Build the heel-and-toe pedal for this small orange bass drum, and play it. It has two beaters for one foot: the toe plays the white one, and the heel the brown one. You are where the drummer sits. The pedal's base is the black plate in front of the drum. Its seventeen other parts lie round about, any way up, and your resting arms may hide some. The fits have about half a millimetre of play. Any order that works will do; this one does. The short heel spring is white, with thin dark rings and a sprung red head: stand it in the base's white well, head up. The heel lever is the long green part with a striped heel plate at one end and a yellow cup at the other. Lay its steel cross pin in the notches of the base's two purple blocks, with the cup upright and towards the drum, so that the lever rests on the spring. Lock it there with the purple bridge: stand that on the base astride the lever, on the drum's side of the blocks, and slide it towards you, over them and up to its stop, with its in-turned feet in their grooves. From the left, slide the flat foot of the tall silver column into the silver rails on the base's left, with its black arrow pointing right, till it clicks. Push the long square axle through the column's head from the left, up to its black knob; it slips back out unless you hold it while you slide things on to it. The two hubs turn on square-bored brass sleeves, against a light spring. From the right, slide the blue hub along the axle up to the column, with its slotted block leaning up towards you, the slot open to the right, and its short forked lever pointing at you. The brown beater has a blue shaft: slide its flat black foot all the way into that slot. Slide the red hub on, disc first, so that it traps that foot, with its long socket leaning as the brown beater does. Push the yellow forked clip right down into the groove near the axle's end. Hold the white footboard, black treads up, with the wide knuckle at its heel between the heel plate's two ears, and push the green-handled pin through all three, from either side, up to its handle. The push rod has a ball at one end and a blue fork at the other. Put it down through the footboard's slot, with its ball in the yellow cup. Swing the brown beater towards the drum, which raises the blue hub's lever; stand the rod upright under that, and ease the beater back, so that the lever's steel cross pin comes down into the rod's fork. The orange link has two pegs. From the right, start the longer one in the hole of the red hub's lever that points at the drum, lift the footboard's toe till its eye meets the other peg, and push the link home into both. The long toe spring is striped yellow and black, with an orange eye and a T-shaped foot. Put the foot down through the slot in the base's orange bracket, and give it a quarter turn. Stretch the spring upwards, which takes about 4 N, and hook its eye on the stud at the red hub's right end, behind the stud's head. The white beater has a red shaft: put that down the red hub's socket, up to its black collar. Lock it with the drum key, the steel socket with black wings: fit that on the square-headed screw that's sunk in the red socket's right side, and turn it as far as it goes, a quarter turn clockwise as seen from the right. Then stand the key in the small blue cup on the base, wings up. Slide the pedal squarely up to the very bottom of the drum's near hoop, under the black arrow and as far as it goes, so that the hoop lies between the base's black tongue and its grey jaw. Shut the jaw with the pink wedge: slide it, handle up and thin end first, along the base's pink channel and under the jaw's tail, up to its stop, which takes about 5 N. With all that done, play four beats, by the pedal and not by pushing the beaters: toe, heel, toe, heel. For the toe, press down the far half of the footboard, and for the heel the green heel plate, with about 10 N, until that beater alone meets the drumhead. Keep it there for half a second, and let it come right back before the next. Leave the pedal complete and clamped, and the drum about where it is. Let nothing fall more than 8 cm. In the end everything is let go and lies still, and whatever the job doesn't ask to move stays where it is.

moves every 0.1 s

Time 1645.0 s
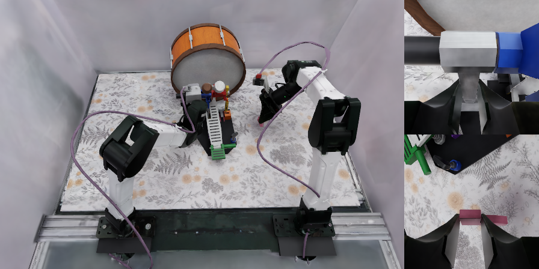C559 R552688380428569493531541586027 L487692403491529595600500510019

R465500522523483526490 L481499514504492502490
R466499521523484526490 L481499514504492502490
R466498521524484527490 L481499515504492502490
R467496519524486527490 L481499514504492502490
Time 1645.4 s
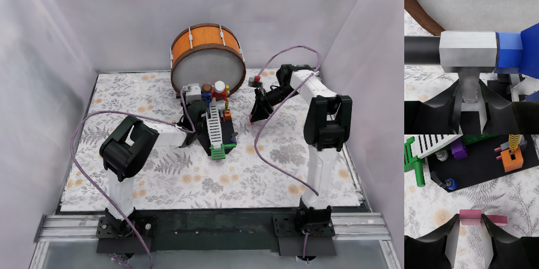C559 R545692384418556491511531594027 L487692403491529595600500510019

R470493519523488525490 L481499514504492502490
R474490517521490522490 L481499514504492502490
R478489514519492520490 L481499514504492502490
R481489513517494519490 L481499514504492502490
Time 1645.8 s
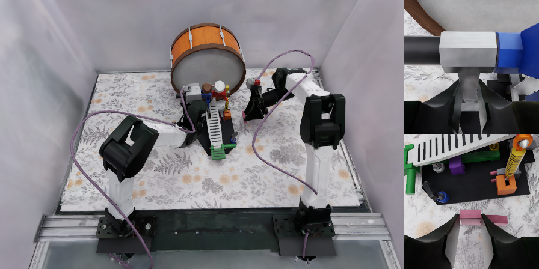C559 R539693387411545490499519598027 L487692403491529595600500510019

R482488513516495518490 L481499515505492502490
R483489511514495517490 L481499515504492502490
R485491509512496515490 L481499514504492502490
R486492508511496514490 L481499514504492502490
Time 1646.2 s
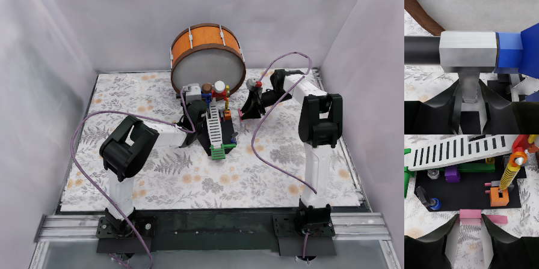C559 R536693389408538490493510599027 L487692403491529595600500510019

R486490509512496514490 L481499514504492502490
R488488508511497513490 L481499514504492502490
R490488507509498511490 L481499514504492502490
R492487507508499510490 L481499515504492502490
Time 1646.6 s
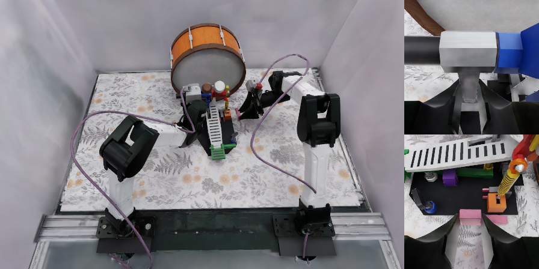C559 R534693389406534490491505599026 L487692403491529595600500510019

R494487506507499509490 L481499514504492502490
R494488506506499508490 L481499514504492502490
R495489505505500508490 L481499514504492502490
R495490505504500507490 L481499514504492502490
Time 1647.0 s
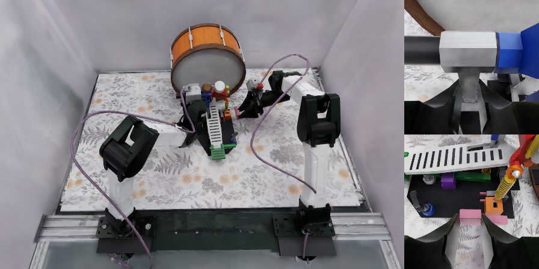C559 R533692390405530490490501599026 L487692403491529595600500510019

R497492504503500505490 L481499514504492502490
R498495502502500503490 L481499514504492502490
R500497501 L481499514504492502490
L481499514504492502490
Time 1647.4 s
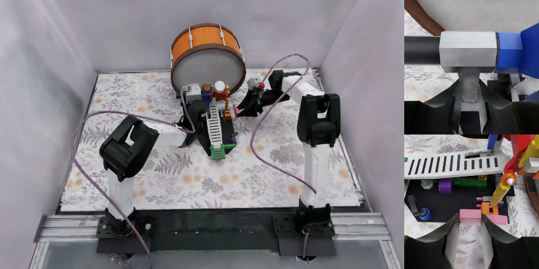C559 R532690391404527491490498599026 L487692403491529595600500510019

L481499515504492502490
L481499514504492502490
L481499514504492502490
L480499519504492502490
L479498525504491502490
L478498528504491502490
L478498529504491502490
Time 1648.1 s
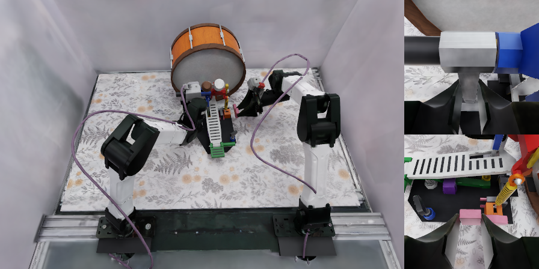C559 R532690391404527491490498599026 L486692406490529595599500510019

L478498526504491502490
L479498524505491502490
L480498523505491502490
L480498523505491502490
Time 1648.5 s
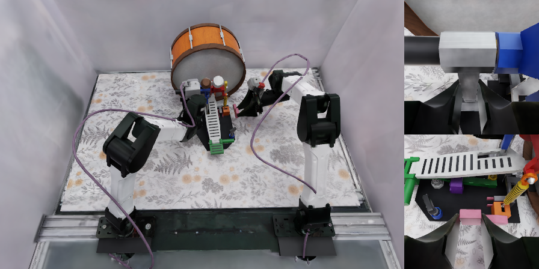C559 R532690391404527491490498599027 L486692409489529595599501511019

L480498522504492502490
L480498519504492502490
L481498516504492501490
L481498515505492501490
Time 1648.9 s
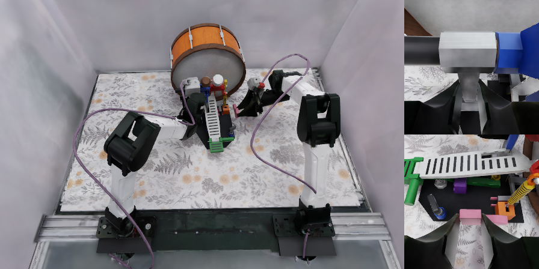C559 R532690391404527491490498599027 L485692410489529595599501511019

L481498514505492502490
L481498514505492502490
L481498514504492502490
L481498514504492502490
L481498514505492502490
L481498517505492502490
L480498520505492502490
L480498522505492502490
L480498524504492501490
L480498523504491501490
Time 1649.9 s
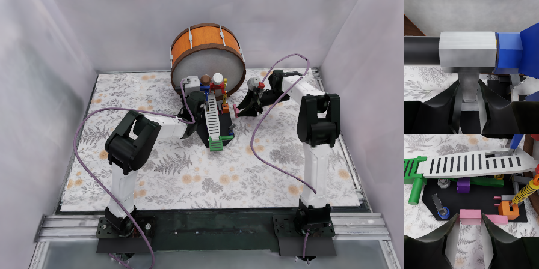C559 R533691391404527491490498599027 L485692412489529595599501511019

L480498522504491501490
L480498521505491501490
L480498521505491501490
L480498520505491501490
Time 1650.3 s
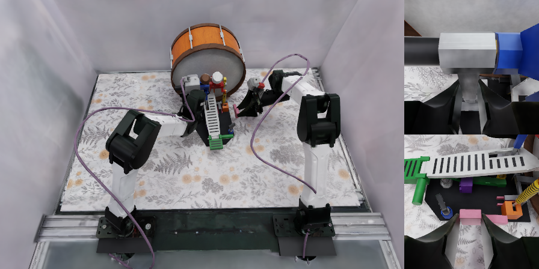C559 R533691391404527491490498599027 L485692414488530595599501512019

L480498520505491501490
L480498520506491501490
L480498520506492501490
L480498520506492501490
L480498520506492501490
L480498520506492501490
L480498520506492501490
R496504500 L483498518505493501490
R491510500 L485498515505494501490
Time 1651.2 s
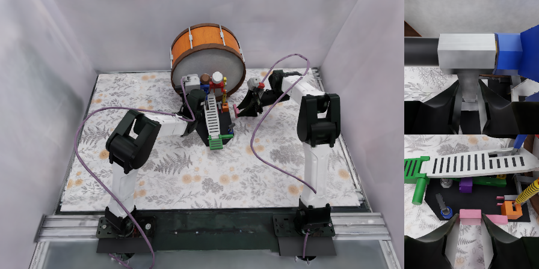C559 R533691391404527491490498599027 L485692414488530595599502512019

R483517499500500499490 L487498514504495501490
R476522496 L488499512504495501490
R473519497 L489499512503496501490
R474512499 L490499511503496501490
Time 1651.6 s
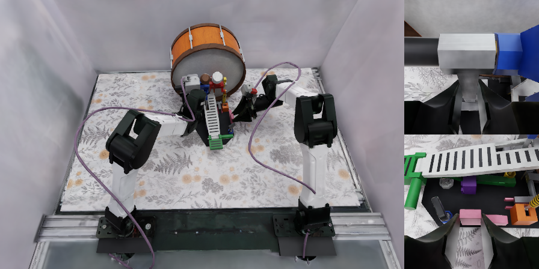C559 R527698389405528489489502599027 L485692414488530595599502512019

R479506502503501500490 L491499510503496501490
R484504502503501501490 L491499509503496501490
R486502502 L491499509503496501490
R487502502 L492499509502497501490
